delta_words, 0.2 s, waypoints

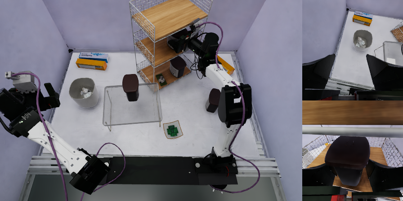R 115 629 717, -70 -10 71, 71 3 70, 74. L -444 626 379, -15 42 90, 99 0 16, 89. Camera 940, -1 87 49, 100 2 0

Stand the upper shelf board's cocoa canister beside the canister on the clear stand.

R right 40 up 26 near 45 tipaway 3 close 41 L up 1 away 1 tipaway 0 open 1
